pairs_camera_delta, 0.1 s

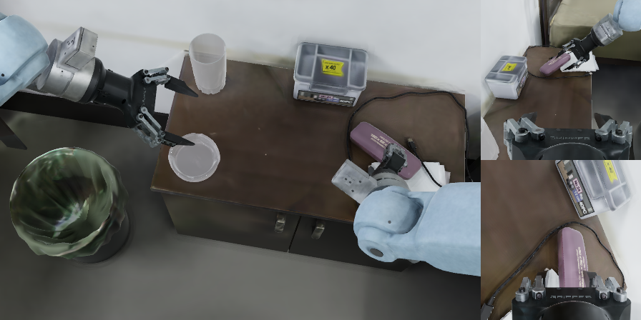R 268 -4 997, 21 -31 93, 53 -76 -38, 53. L -76 -67 856, 79 27 55, -4 92 -39, 88. Camera 1384, 0 -40 -92

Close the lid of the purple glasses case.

R: position x=+7 y=-13 z=+2 rotation rx=-5.7 ry=-5.0 rz=+3.1 grip=+20 | L: position x=+0 y=+0 z=+0 grip=+1
